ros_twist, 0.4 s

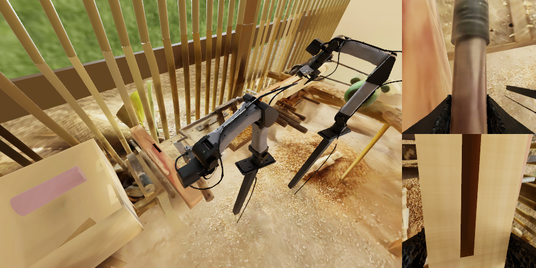R 297 -192 256, 33 8 -94, 91 22 34, 74. L 20 654 108, 53 7 -85, 8 -100 -3, 33. Camera -358 780 723, 66 -28 -70, -39 -92 0

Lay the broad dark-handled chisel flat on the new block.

right_twist: {linear: {x: -0.007, y: -0.005, z: -0.123}, angular: {x: -0.03, y: 0.07, z: -0.03}}
right_gripper: {position: 0.036}
left_twist: {linear: {x: -0.058, y: 0.108, z: -0.016}, angular: {x: 0.00, y: 0.00, z: -0.02}}
left_gripper: {position: 0.000}
